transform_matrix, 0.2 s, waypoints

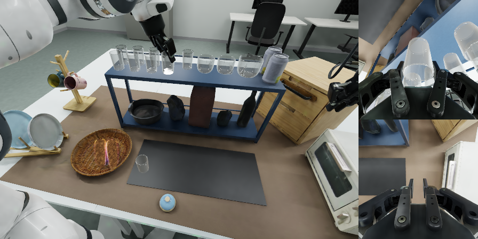R 438 -373 404, 26 2 -97, 5 -100 0, 22. L 578 186 450, 31 -29 -91, 67 74 0, 54. Camera -36 26 700, 72 13 -68, 19 -98 2
right matrix: 0.965 0.051 0.258 0.438 0.048 -0.999 0.015 -0.373 0.258 -0.002 -0.966 0.404; gripper: 0.022
left matrix: -0.672 0.671 0.312 0.578 0.607 0.741 -0.286 0.186 -0.424 -0.003 -0.906 0.450; gripper: 0.054

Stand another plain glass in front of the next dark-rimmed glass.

right matrix: 0.963 0.053 0.266 0.438 0.050 -0.999 0.017 -0.373 0.267 -0.003 -0.964 0.404
left matrix: -0.707 0.627 0.328 0.624 0.565 0.779 -0.272 0.201 -0.426 -0.007 -0.905 0.440; gripper: 0.014
